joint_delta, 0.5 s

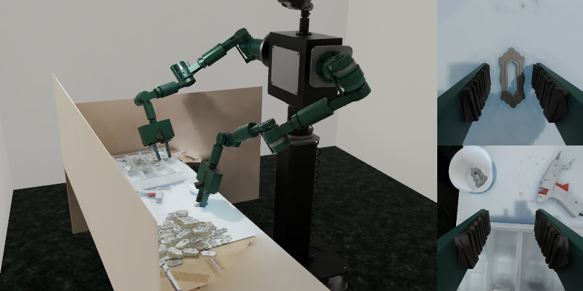R joints -39 64 51 -40 73 84 -86, 516 -241 149, -18 42 -89, 98 18 -11, 45. L joints 35 110 13 -30 -52 58 -86, 418 14 17, 31 0 -95, 4 -100 2, 43. Camera 944 1679 916, -32 -88 -34, -94 34 0

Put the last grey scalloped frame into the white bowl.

R500500500500500500500501 L500501500504498499503478
